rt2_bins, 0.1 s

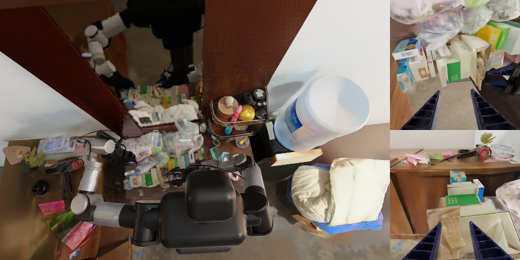R 183 213 52, -11 97 -20, 99 11 0, 41. L 274 382 172, -12 -28 -95, 17 -95 26, 46. Camera 73 16 1331, 32 -1 -95, -6 -100 -1

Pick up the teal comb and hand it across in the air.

0 130 115 138 127 129 125 148 128 128 128 128 128 128 145
